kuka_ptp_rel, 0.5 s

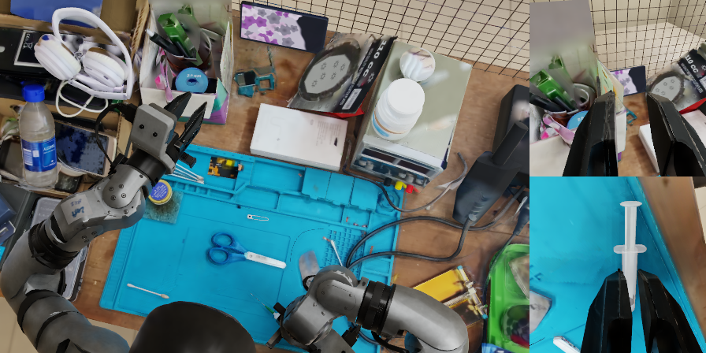R joints -67 -48 73 -31 -45 -68 63, 124 -82 18, -6 6 -100, -90 43 8, 9. L joints -36 58 -1 -32 -80 45 35, 370 139 225, 96 -25 -15, -25 -97 1, 22. Camera 76 -48 1021, 26 8 -96, 28 -96 0

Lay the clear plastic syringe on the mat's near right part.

R: PTP_REL {A1 0.03, A2 0.04, A3 0.03, A4 0.10, A5 -0.03, A6 0.06, A7 0.17}
R: GRIP(0.0)
L: PTP_REL {A1 0.15, A2 0.10, A3 -0.01, A4 -0.14, A5 -0.04, A6 -0.13, A7 0.07}
L: GRIP(22.0)
